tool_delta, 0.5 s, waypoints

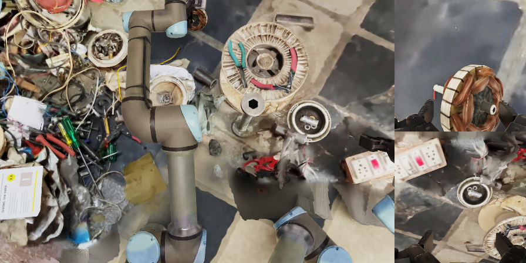R 475 868 186, 2 88 47, -100 -1 7, 87. L -57 1198 810, 21 93 29, -14 32 -94, 87. Camera 1280, -3 97 23, 100 4 0

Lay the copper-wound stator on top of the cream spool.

R500500500500500500501 L500500511500500500457
